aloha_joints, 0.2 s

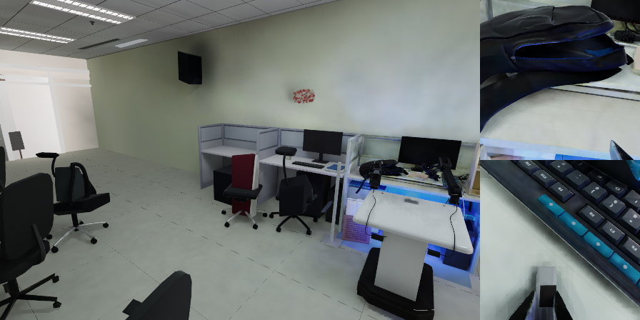R joints 24 143 120 -45 46 59, 557 -211 74, 50 -57 -65, -73 -68 4, 14. L joints 4 3 2 -8 6 -11, 243 299 167, 98 -3 -19, 1 -98 20, 88. Camera -2638 73 901, 79 56 -24, 58 -82 0
[0.077, 0.045, 0.036, -0.135, 0.097, -0.186, 1.00, 0.421, 2.488, 2.092, -0.779, 0.799, 1.027, 0.16]

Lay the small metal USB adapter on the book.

[0.077, 0.045, 0.036, -0.135, 0.097, -0.186, 1.00, 0.433, 2.445, 2.115, -0.802, 0.836, 1.037, 0.12]
